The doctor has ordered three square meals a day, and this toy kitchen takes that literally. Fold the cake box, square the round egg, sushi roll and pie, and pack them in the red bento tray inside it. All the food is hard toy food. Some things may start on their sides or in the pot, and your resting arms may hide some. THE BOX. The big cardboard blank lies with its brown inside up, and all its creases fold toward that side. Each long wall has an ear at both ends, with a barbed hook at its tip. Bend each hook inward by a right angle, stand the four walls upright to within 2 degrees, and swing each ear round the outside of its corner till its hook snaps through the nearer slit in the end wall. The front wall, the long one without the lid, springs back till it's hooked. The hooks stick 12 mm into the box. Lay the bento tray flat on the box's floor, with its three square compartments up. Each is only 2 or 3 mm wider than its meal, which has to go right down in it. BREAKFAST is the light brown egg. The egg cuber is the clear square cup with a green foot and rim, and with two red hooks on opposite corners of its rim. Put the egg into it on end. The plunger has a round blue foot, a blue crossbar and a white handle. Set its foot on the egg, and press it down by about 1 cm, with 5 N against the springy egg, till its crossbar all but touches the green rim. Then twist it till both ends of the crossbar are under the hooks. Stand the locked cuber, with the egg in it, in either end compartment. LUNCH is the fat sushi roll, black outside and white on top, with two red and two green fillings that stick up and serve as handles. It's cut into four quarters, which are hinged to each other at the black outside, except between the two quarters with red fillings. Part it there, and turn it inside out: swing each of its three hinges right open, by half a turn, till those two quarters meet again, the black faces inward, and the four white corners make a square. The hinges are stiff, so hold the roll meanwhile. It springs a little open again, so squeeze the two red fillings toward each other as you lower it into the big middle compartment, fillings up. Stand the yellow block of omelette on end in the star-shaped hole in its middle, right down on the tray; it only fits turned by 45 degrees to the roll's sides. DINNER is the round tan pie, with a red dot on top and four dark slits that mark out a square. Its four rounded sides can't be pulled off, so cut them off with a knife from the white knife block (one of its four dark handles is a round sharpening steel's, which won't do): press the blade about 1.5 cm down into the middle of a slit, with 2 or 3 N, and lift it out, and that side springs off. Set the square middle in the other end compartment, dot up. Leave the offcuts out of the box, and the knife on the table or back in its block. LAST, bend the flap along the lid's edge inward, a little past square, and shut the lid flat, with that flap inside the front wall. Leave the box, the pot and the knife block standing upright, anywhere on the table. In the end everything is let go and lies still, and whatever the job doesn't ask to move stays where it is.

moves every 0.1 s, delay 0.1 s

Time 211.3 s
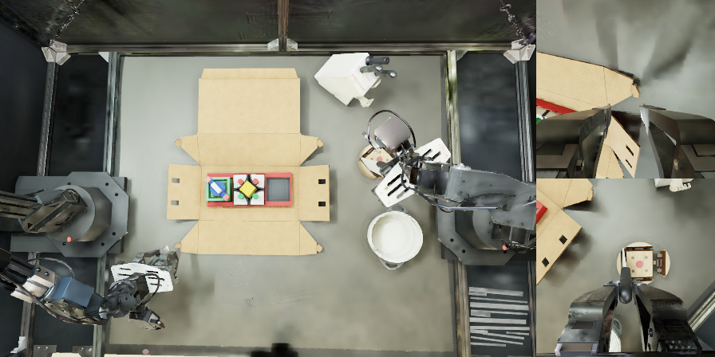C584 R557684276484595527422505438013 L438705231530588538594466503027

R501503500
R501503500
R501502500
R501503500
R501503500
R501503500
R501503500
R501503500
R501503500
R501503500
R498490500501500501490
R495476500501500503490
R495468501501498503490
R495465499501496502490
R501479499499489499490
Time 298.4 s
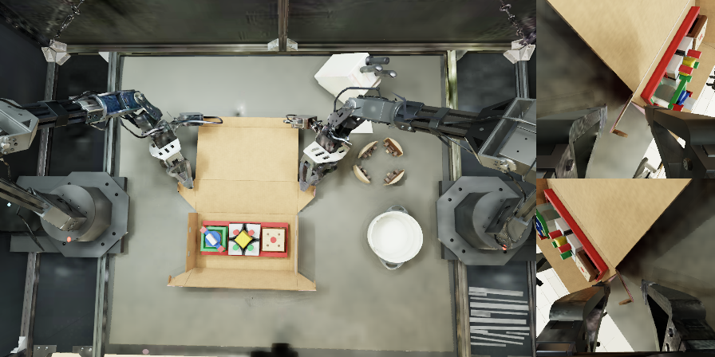C584 R516708268458564436440427468035 L446708268541558429449579535035

R500500500500500500491 L500501500500500500491
R499500500500500500491 L500501500500500500491
R500500500500500500494 L500500500500500500494
hold
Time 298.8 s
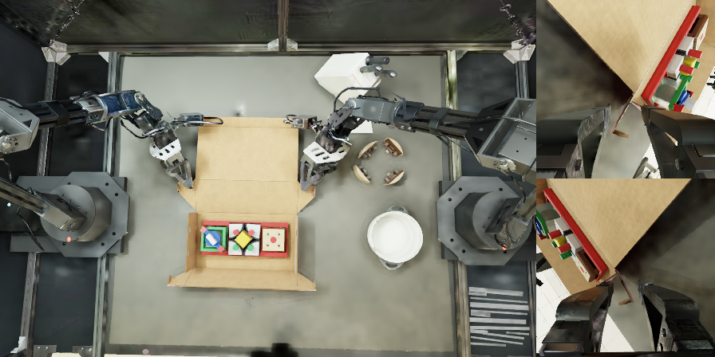C584 R516708268458564435440427468027 L446708268541558429449578535028

hold
hold
R498497500500500500488 L501498500501500500487
R497496500500500500488 L501497500501500499487
R495493500501500501493 L502496500501500499492
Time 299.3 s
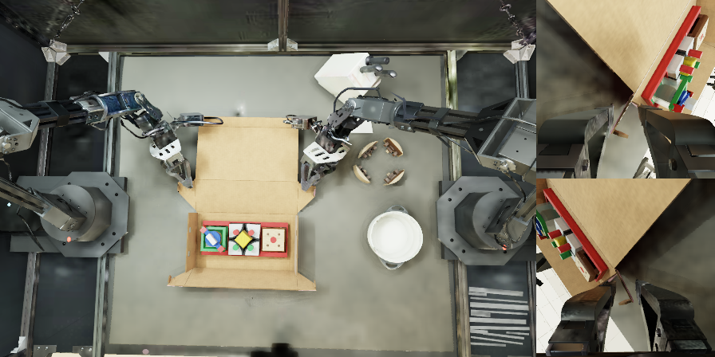C584 R516708267458564435439427468016 L446708268541558429449578535016

R494492502 L502495500
R493492502 L502495500
R495492499501500501492 L503495499500500500492
R496493496500500500492 L503495498500500500492
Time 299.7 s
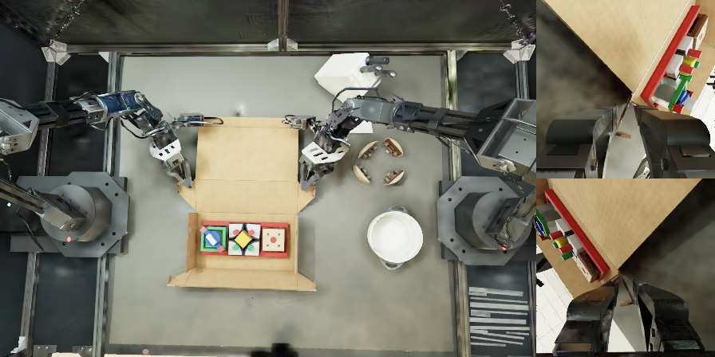C584 R516708267458564436439428468011 L446708267541558429448578534011

R496493498500500500489 L503495498500500500490
R496494498500499501493 L503495500501500499495
R499495499 L501496500
R499496499 L501496500
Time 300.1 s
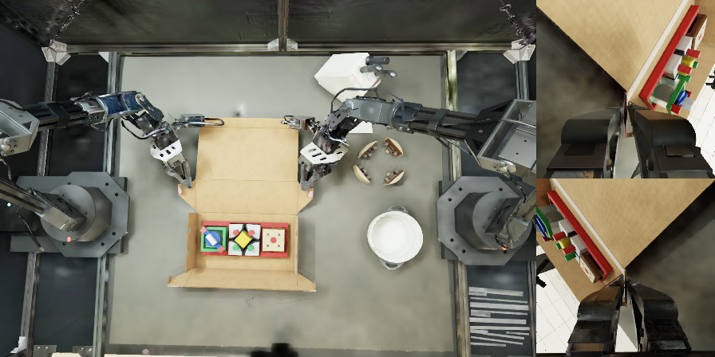C584 R515707267458563435439427469003 L446707267541558429448578534003

R499497499 L501497500
R498496500 L501497501
R499497500 L501498500
R498497500 L501498501
